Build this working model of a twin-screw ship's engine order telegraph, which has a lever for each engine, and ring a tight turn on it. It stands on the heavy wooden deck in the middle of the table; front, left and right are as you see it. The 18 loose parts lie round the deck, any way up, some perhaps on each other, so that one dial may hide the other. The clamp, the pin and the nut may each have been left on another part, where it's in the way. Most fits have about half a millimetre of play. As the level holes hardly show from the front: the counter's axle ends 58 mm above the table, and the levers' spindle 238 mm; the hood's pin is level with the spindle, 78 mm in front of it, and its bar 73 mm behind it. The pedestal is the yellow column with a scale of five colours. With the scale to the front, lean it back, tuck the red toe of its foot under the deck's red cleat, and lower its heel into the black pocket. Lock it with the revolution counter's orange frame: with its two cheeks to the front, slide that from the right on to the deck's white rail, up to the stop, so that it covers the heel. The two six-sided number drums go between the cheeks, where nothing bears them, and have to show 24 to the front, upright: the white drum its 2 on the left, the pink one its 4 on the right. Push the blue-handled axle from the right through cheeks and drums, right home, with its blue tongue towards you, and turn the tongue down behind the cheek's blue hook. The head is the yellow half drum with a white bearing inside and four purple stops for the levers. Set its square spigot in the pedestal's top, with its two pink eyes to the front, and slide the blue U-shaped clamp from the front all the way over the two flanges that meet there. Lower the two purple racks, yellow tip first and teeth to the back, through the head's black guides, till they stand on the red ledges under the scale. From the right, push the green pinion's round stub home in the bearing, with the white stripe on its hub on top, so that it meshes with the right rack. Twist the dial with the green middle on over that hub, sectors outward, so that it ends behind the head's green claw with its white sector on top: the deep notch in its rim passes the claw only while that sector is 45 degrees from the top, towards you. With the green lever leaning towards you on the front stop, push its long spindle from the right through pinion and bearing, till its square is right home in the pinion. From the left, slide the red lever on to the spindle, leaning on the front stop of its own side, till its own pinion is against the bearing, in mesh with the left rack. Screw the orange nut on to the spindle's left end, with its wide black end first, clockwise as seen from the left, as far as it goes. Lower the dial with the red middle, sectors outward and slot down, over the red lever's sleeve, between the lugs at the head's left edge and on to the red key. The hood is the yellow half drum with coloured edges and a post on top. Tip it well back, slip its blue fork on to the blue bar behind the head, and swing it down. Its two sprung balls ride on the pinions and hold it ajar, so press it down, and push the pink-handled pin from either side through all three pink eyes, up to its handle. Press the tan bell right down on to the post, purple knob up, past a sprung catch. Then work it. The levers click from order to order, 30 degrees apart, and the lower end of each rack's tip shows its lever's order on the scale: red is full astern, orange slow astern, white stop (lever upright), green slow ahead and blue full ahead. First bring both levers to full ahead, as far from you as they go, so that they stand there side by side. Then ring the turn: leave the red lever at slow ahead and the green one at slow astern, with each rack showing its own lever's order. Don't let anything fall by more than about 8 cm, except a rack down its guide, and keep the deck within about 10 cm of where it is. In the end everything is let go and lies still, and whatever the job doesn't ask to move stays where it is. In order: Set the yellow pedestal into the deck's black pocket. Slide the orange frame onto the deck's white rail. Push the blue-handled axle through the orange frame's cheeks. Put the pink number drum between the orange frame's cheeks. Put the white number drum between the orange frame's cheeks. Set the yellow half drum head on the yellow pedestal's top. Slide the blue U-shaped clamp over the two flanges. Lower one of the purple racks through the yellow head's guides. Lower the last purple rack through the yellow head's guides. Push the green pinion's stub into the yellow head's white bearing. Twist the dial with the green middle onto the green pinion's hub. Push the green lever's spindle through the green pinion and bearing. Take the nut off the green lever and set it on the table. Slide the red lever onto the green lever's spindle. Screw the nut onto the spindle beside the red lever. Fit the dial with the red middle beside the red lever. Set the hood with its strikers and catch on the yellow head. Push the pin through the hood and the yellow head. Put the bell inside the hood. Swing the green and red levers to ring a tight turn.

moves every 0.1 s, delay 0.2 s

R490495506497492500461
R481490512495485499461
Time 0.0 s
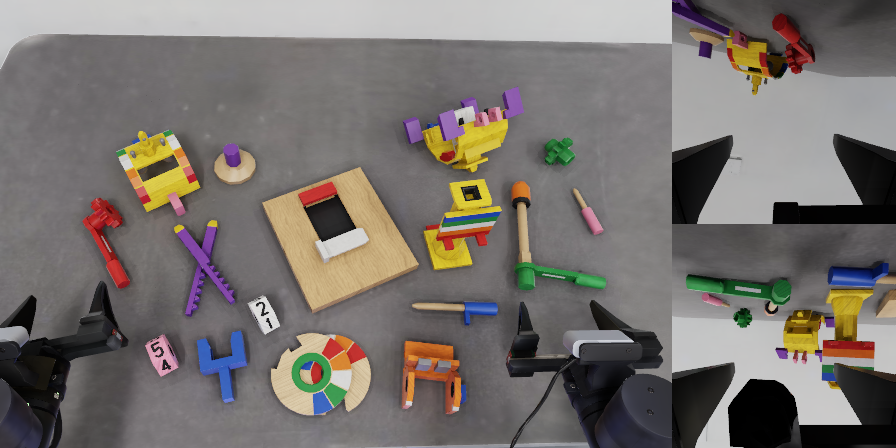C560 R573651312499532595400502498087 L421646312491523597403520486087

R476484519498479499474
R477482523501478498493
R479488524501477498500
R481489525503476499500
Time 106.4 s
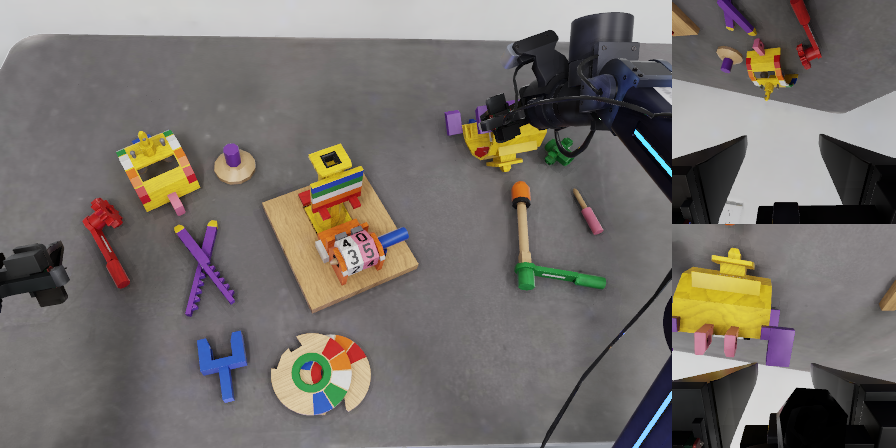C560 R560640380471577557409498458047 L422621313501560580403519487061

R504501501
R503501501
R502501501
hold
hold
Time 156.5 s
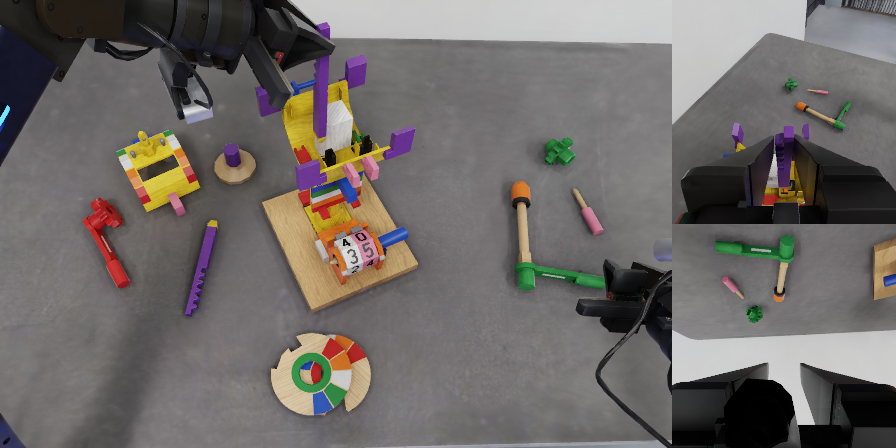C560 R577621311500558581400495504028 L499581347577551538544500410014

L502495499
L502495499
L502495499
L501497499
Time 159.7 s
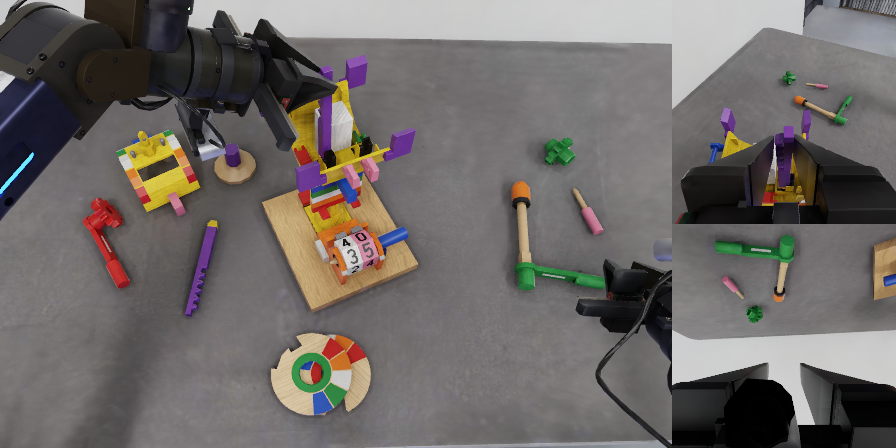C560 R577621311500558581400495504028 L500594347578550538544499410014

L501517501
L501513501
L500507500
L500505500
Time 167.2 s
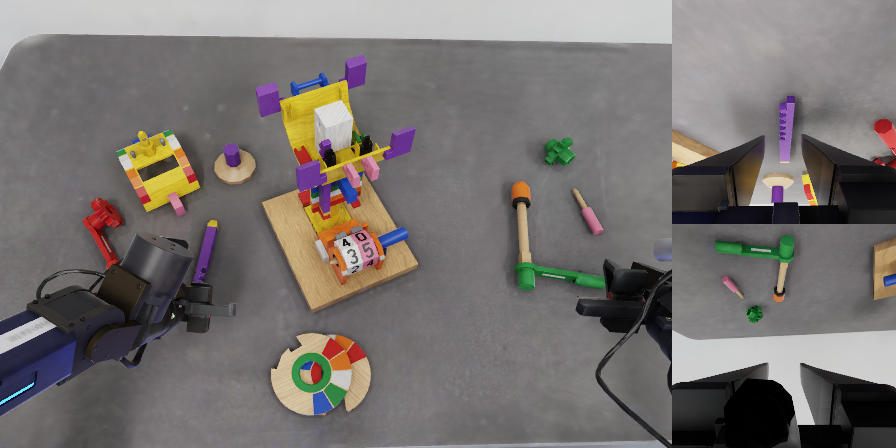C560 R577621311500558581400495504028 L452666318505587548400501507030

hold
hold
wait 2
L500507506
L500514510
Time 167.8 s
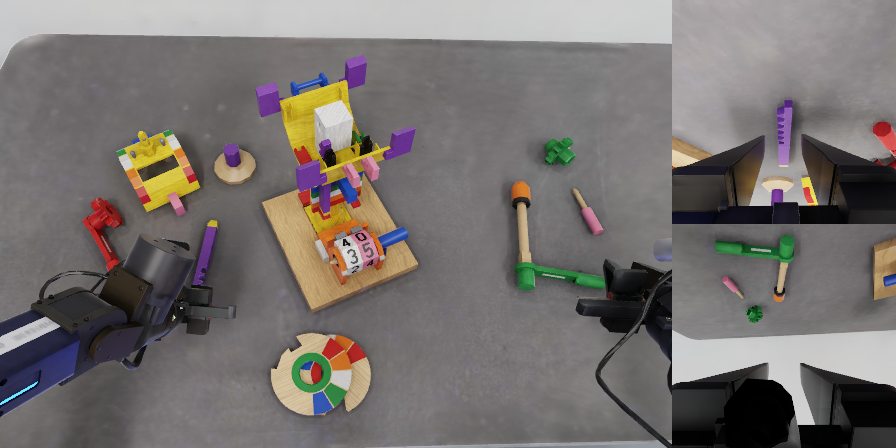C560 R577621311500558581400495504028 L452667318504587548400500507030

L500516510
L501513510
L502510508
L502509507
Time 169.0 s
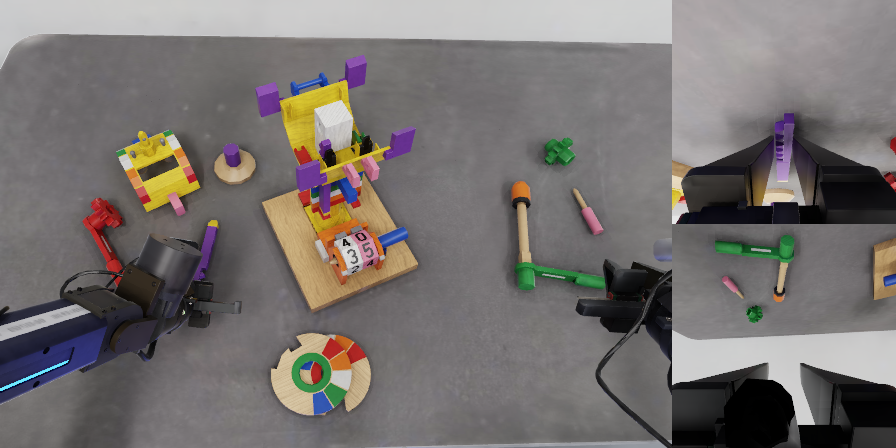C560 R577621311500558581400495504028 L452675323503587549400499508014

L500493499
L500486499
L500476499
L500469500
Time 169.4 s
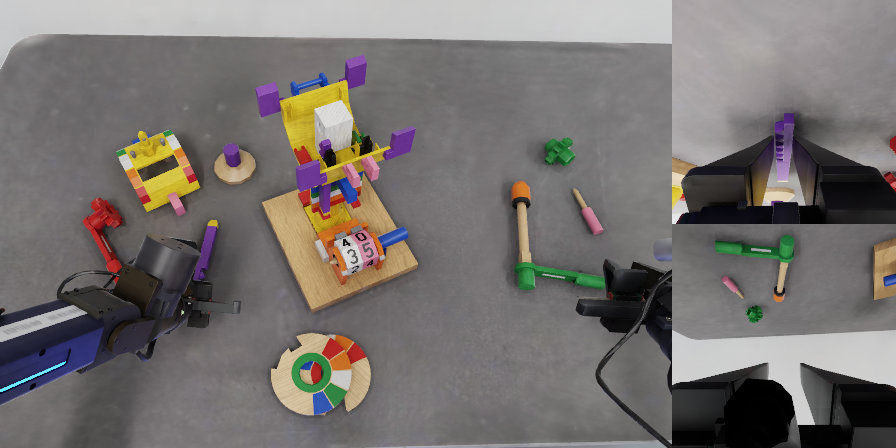C560 R577621311500558581400495504028 L452673323504587549400500508014

L500480499
L499494498
L499501497
hold
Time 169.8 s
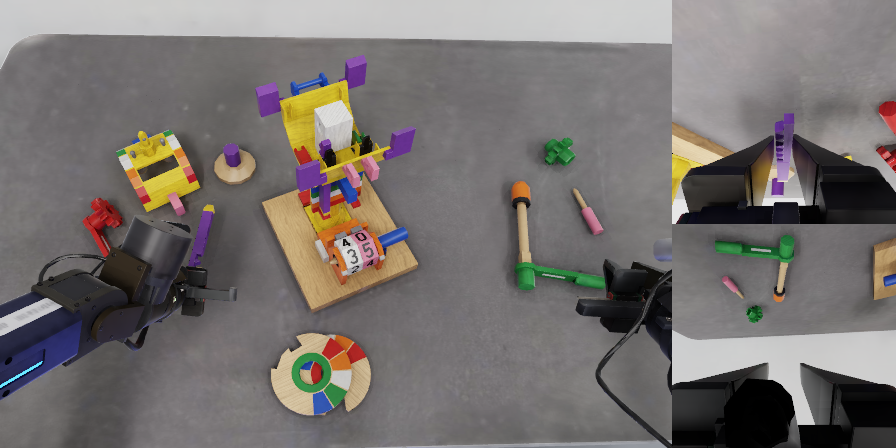C560 R577621311500558581400495504028 L452665323505586550400501508014

hold
hold
hold
hold
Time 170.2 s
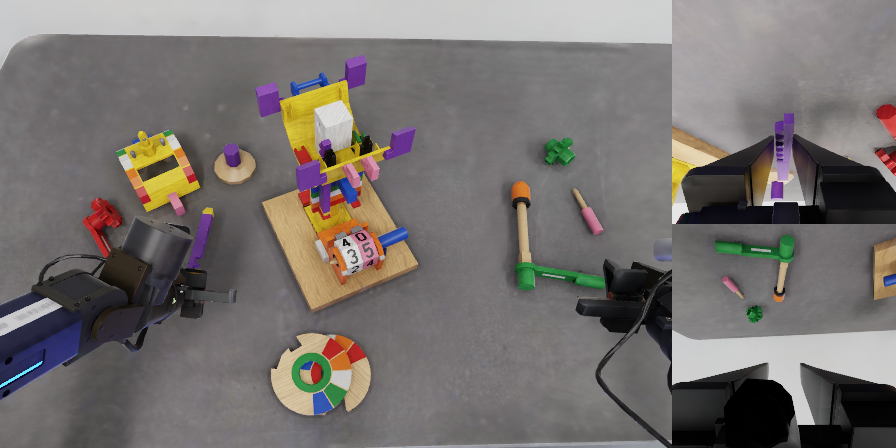C560 R577621311500558581400495504028 L452665323504587549400500508014

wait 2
L508479501501497494490
L516460500502494489490
L521454502502491484490
L520462502499489483490
L519467502496488483490
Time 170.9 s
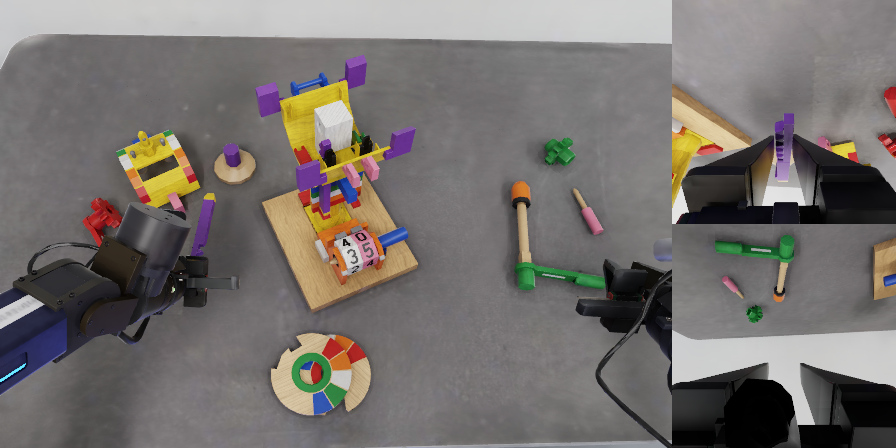C560 R577621311500558581400495504028 L456655324510585552400509504014

L519466503496488482490
L519467503496488482490
L519469503495488482490
L518470504494488483490
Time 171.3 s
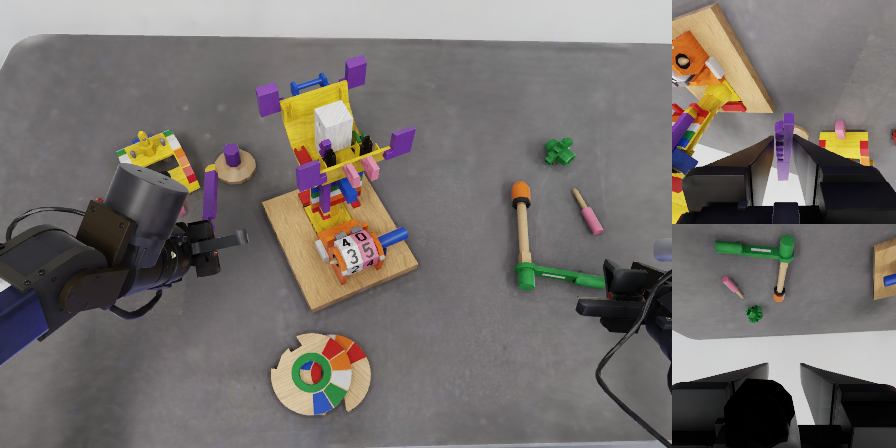C560 R577621311500558581400495504028 L463641326521582553405531489014

L517470504494488483490
L517470504493488483490
L517471504493488483490
L516472504492488484490
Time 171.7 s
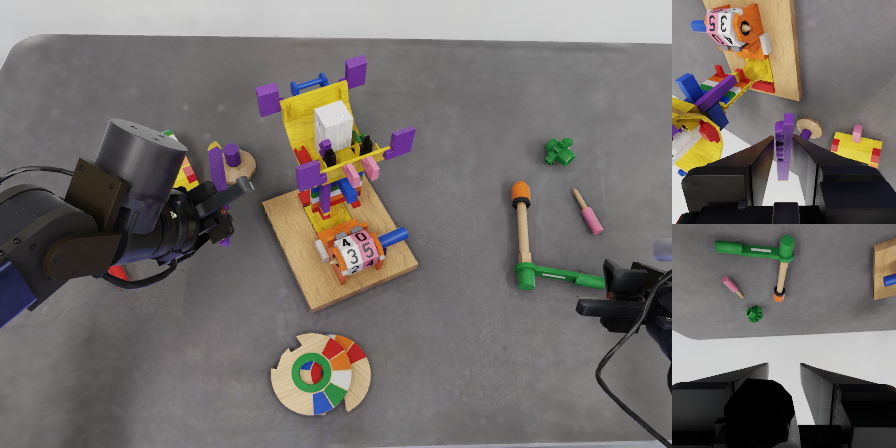C560 R577621311500558581400495504028 L470628328531579552417549473014

L516472504492489484490
L516473504492489484490
L515474503491489484490
L515475503490489484490
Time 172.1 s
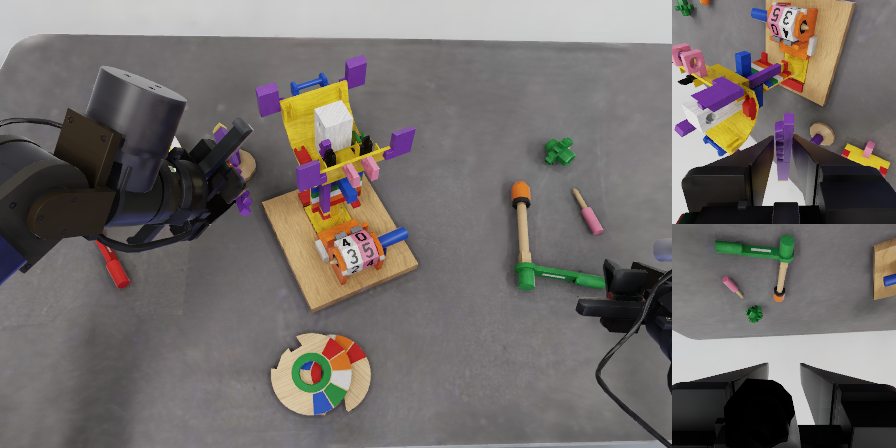C560 R577621311500558581400495504028 L476617330538577552432561460014

L515475504490489484490
L515476504490489484490
L515477504489490484490
L514478504489490484490
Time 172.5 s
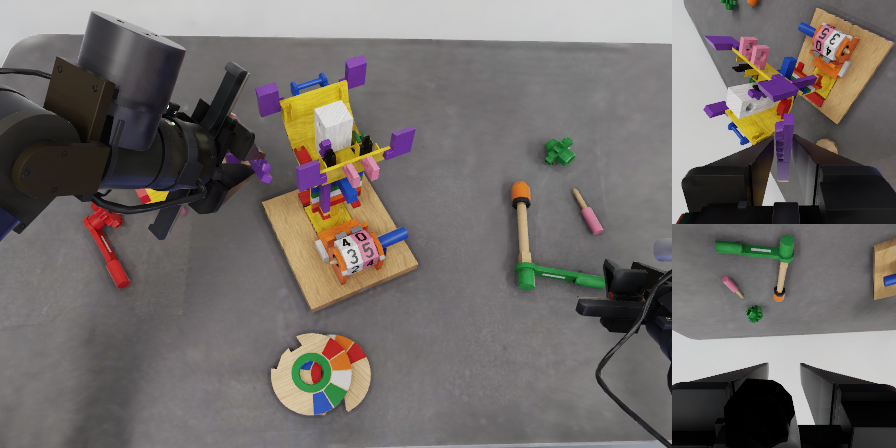C560 R577621311500558581400495504028 L482605332548572550455569443014

L514478504488490485490
L513479505488490485490
L513480505488490485490
L513482505487491485490
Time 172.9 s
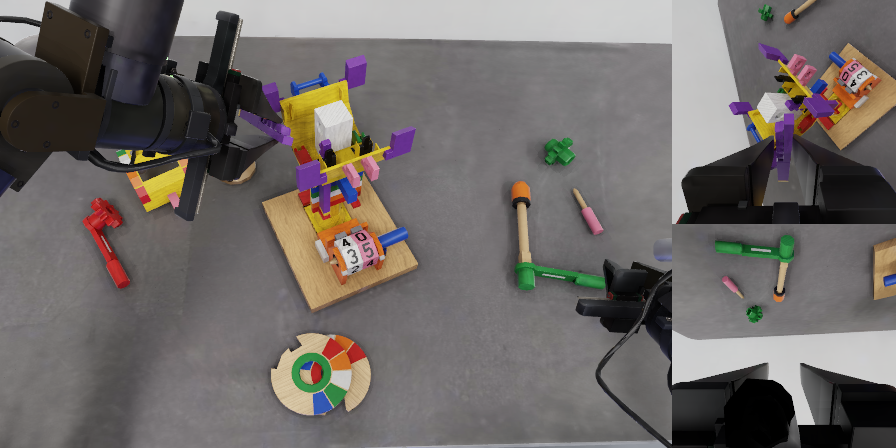C560 R577621311500558581400495504028 L488595335555568548477568430014

L513482505487491485490
L513484505486491485490
L512485507486491486490
L512486507485491486490
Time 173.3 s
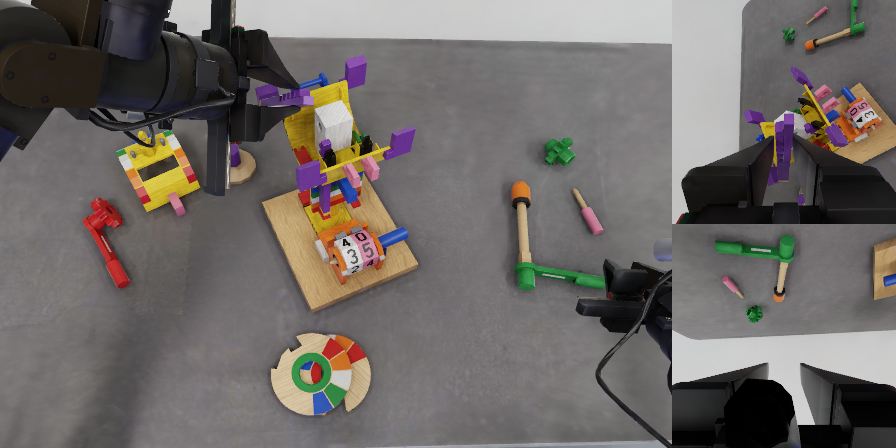C560 R577621311500558581400495504028 L493587337563563546499559420014

L512487508485491486490
L512489508484492486490
L512491509484492486490
L512493510484492487490
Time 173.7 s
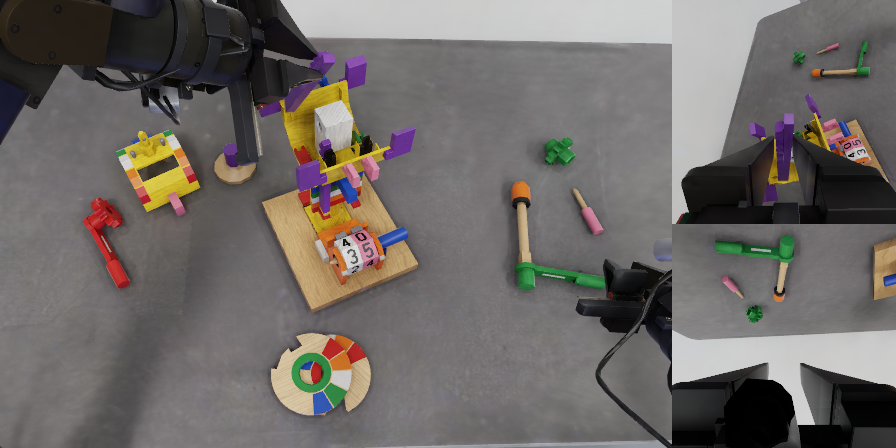C560 R577621311500558581400495504028 L498580340569558544518544412014

L513493511484492487490
L514498513483493487490
L514502515483493487490
L514507515486495490490
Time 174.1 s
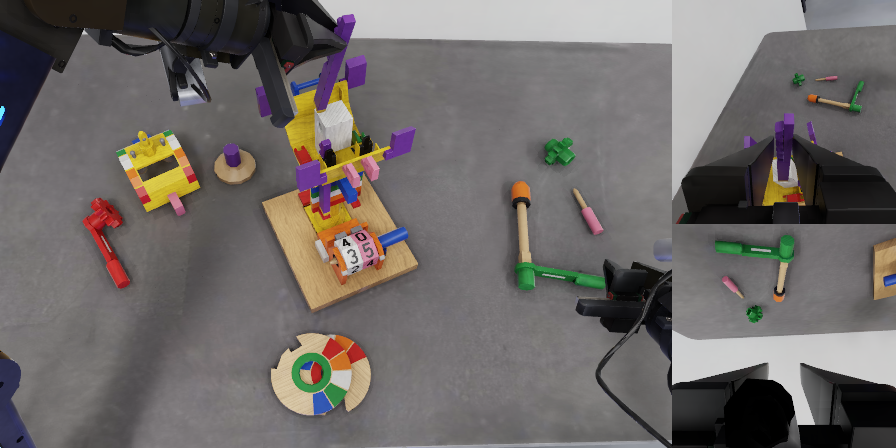C560 R577621311500558581400495504028 L502576344574553541533524409014

L513507513490497493490
L511507511493498494490
L508506509494498496490
L506507506496499497490
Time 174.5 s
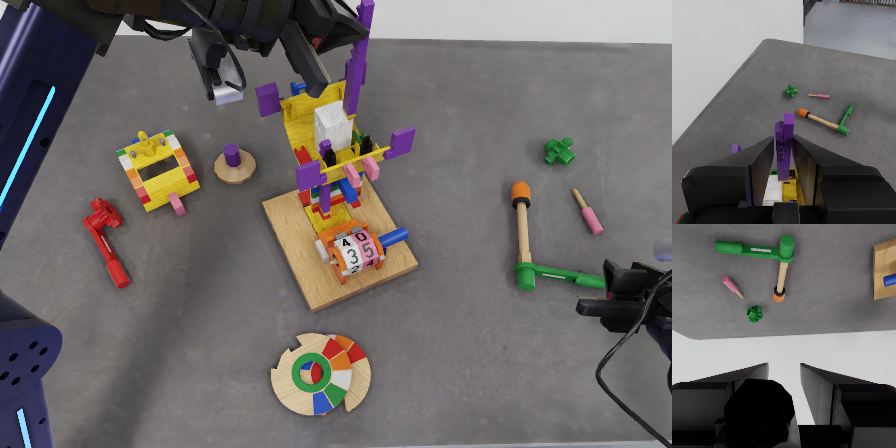C560 R577621311500558581400495504028 L507577348577551538541506409014

L504509504497500498490
L503510503
L503508503
L502507503499500499490
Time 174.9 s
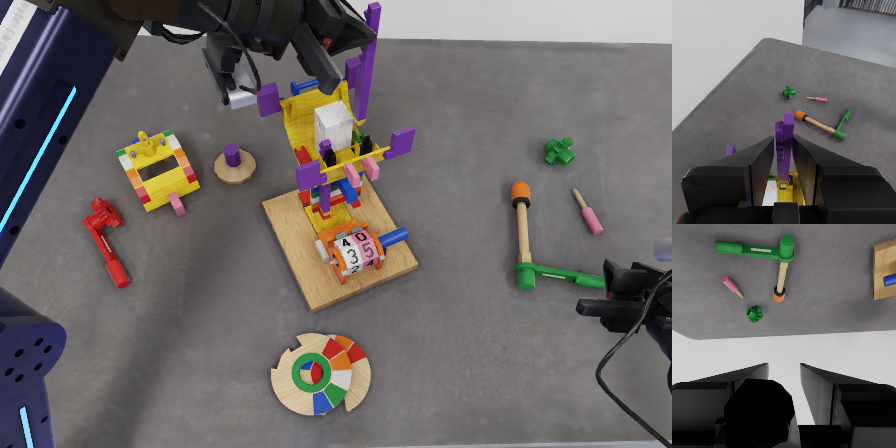C560 R577621311500558581400495504028 L509580350578551537543501410014

L502506503
L502504502
L501502501
hold
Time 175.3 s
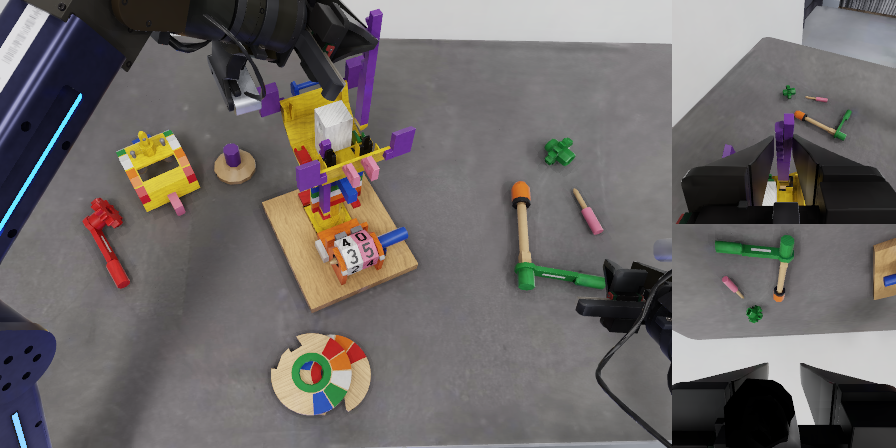C560 R577621311500558581400495504028 L509582351578550537543500410014

L501502501
L501502501
L501502501
L501502501
L500502501
L500502501
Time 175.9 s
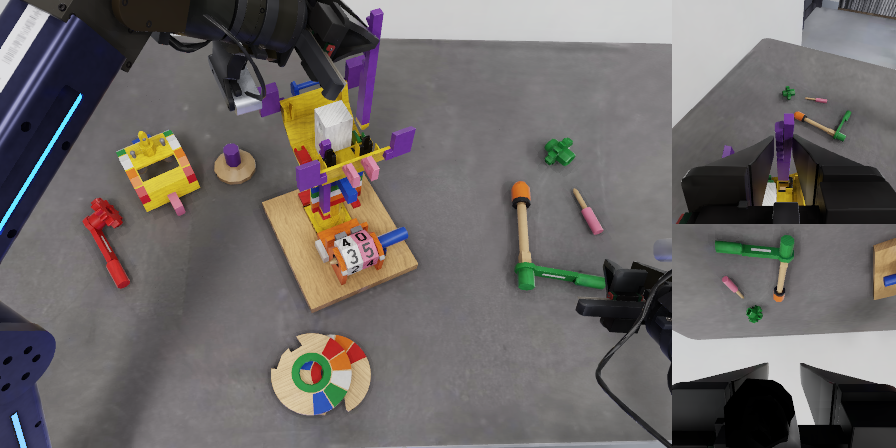C560 R577621311500558581400495504028 L509582351578550537543500410014

hold
hold
hold
hold
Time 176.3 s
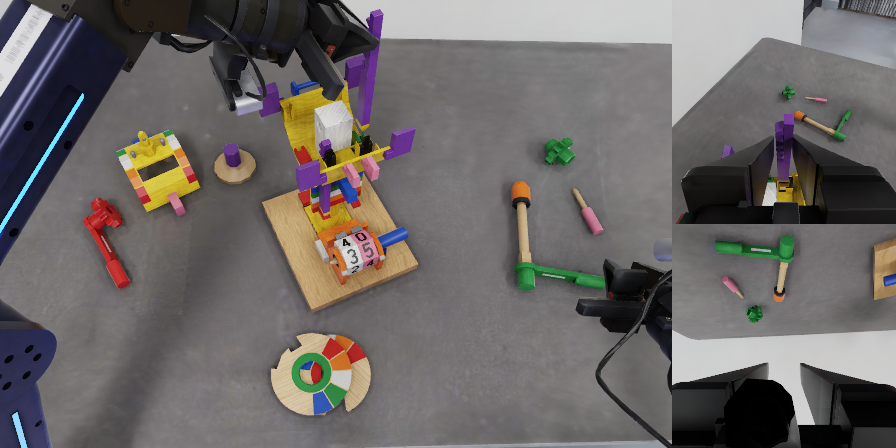C560 R577621311500558581400495504028 L509582351578550537543500410014

L500504500
L500507500500499499490
L500507500
L500503500
L500504500
L499506500
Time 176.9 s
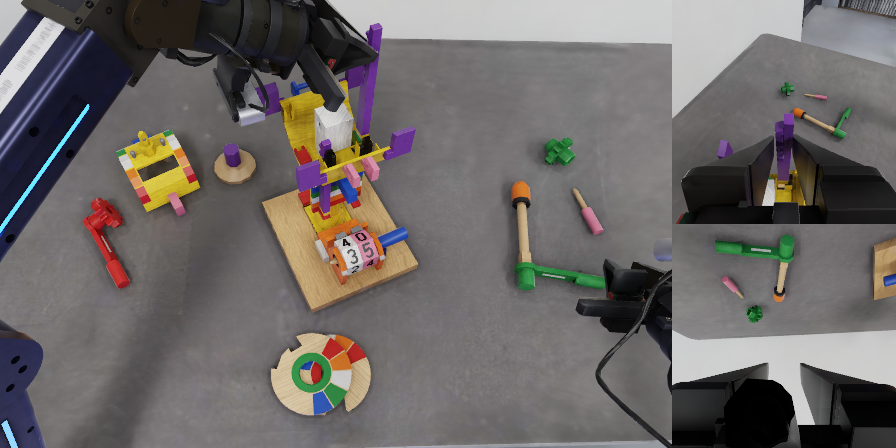C560 R577621311500558581400495504028 L510586351578550537543498410014

L499503500
L499502500
L500503500
L500504500
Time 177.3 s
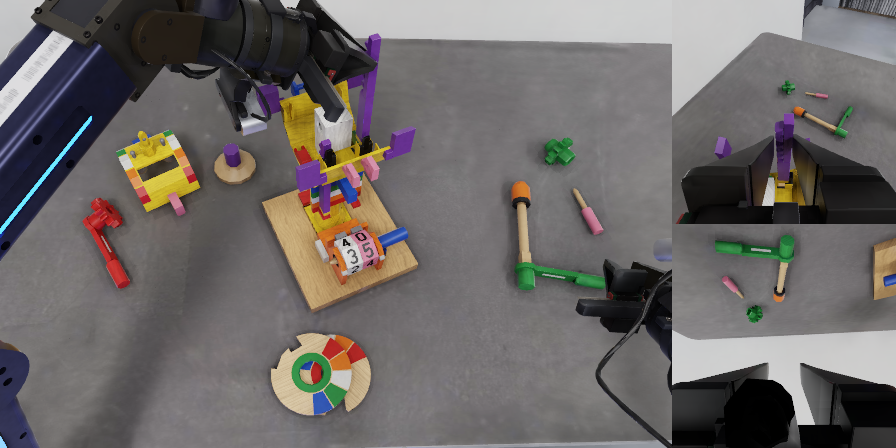C560 R577621311500558581400495504028 L510589351578550537543498410014

L500505500
hold
L500497500
L499496500
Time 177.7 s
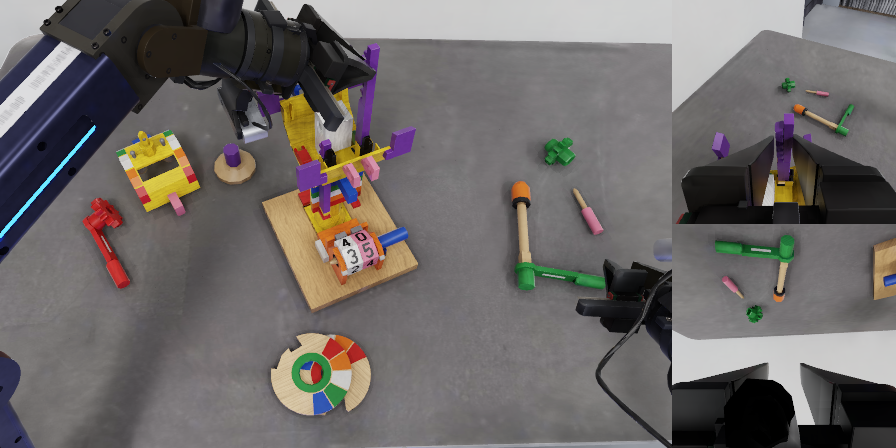C560 R577621311500558581400495504028 L510592351578550537544498410014

L499496500
L500496500
L500496499
L500496500
L500497500
hold
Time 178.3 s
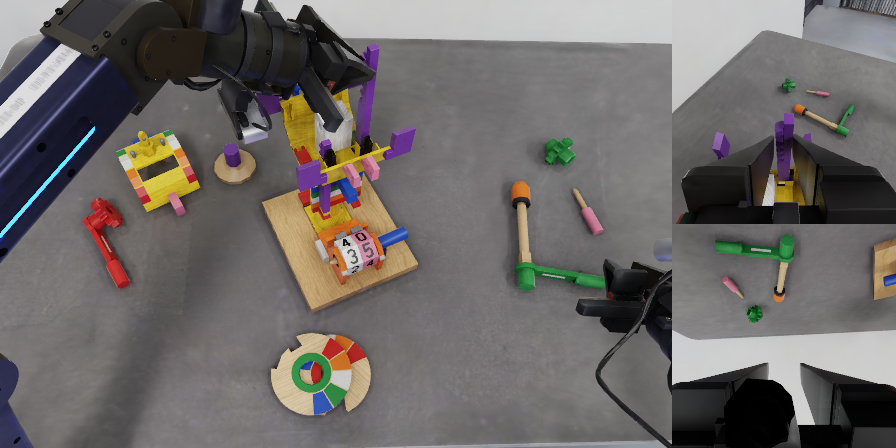C560 R577621311500558581400495504028 L509592351578550537544499410014

hold
L500509500
L500518500
L500525501
L500526502
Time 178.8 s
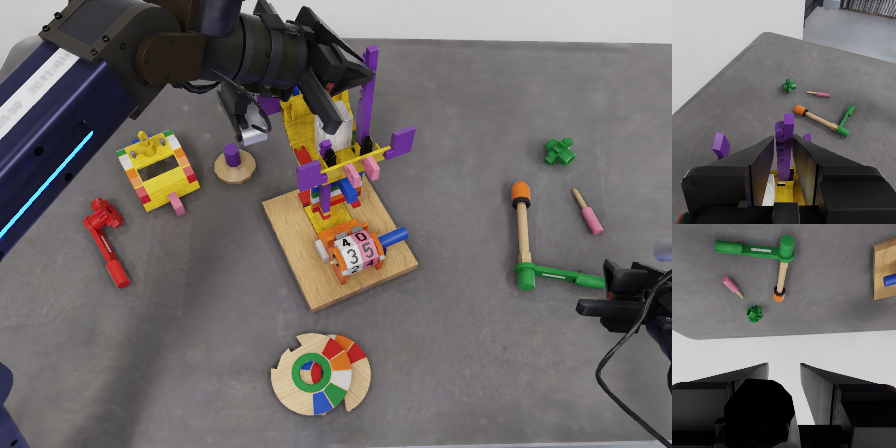C560 R577621311500558581400495504028 L509593351579549538544499410014

L500515501
L500513501
L500514500
L500516501
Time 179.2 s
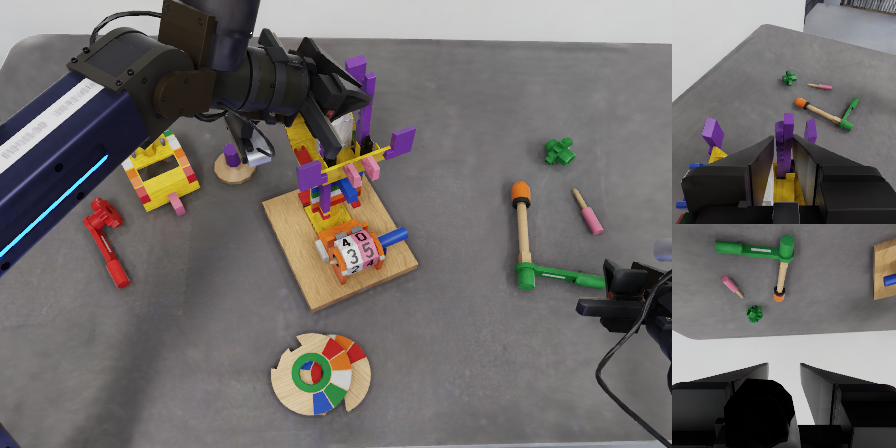C560 R577621311500558581400495504028 L509601351578550538544499410014

L500511501
L500508500
L500508500
L500510500
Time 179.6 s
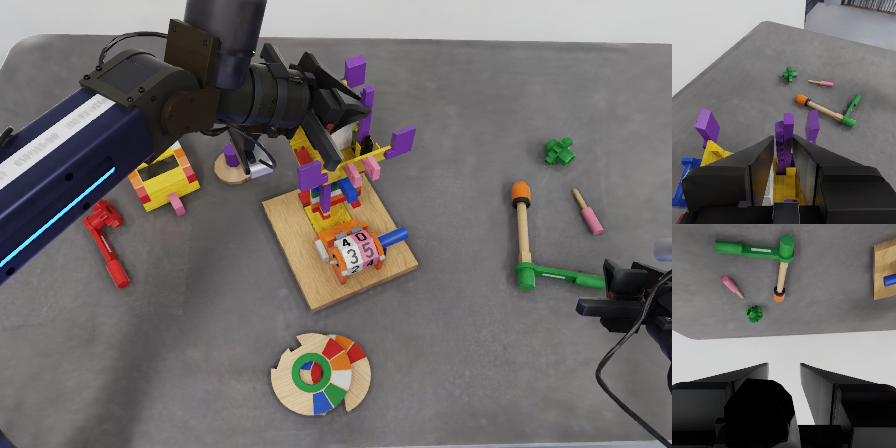C560 R577621311500558581400495504028 L509605351578550538544499410014

L500509500
L500509500
L500509500
L500507500
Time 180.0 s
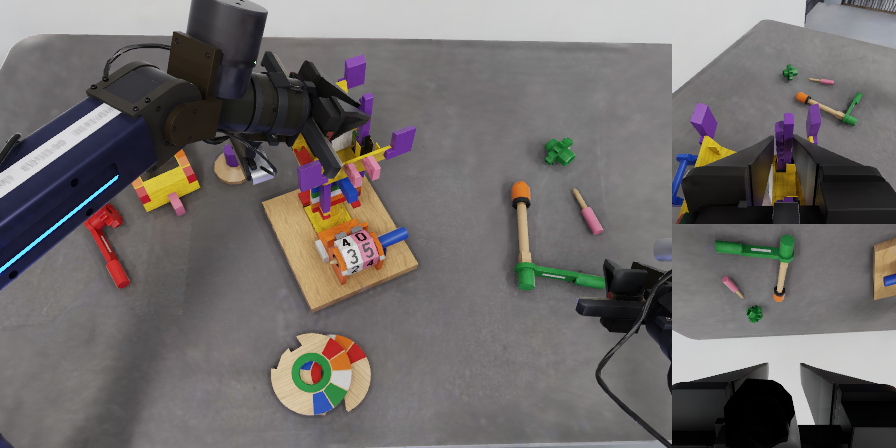C560 R577621311500558581400495504028 L509608351578549538544499410014

L500504500
L499502500
L499502500
hold
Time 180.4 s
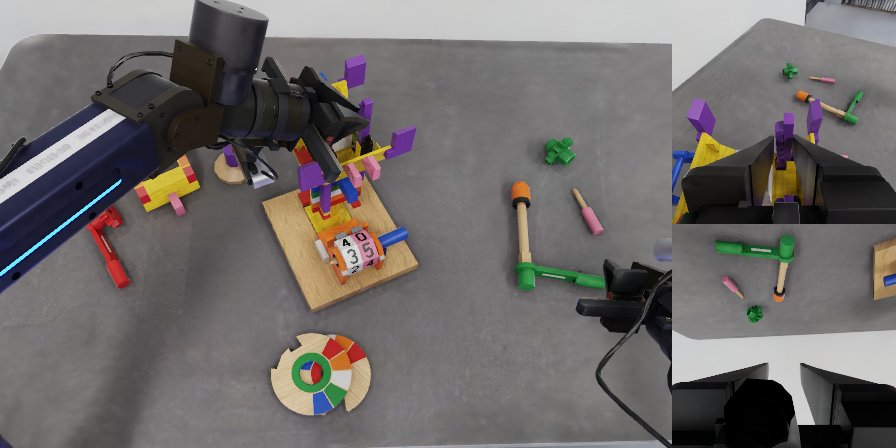C560 R577621311500558581400495504028 L509610351578549538544499410014

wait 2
R500497514498497499513 L500501500500500500518
R499494529497493498513 L500501500500500500518
R499493538497489498508 L500501500500500500515
R500495538499488498500
R501497538499488498500
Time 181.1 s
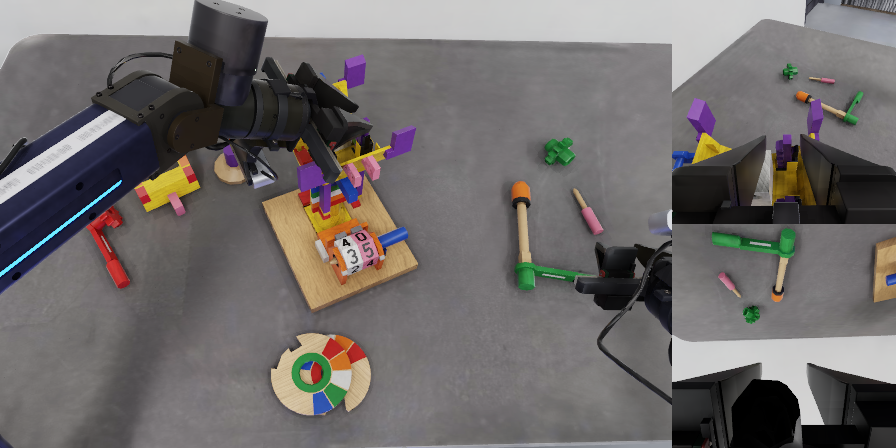C560 R577620317497561579400496499040 L509610351579549538544499410029

R501498538499489498500
R503502538500489499500
R505505537500489499500
R506507536500489499500
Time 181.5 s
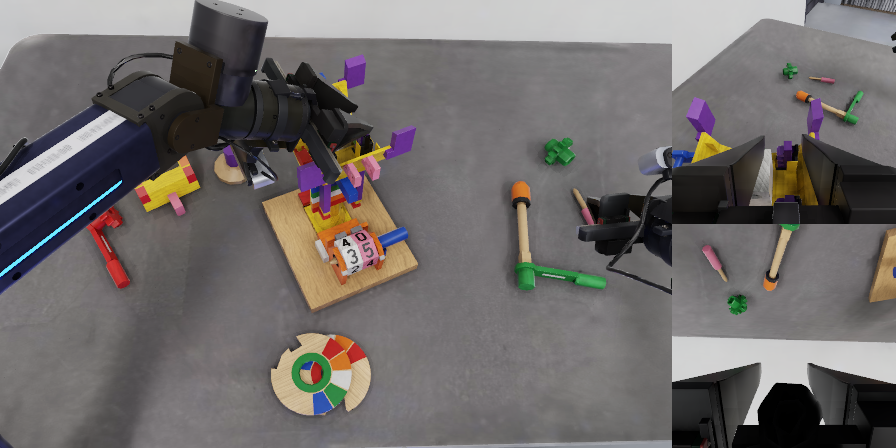C560 R578620332488564576401498486041 L509610351579549538544499410031

R507509535501489500500 L495497497
R509512534502490500500 L490494495
R509513534501490500500 L488492494
R510515533502490500500 L488493494
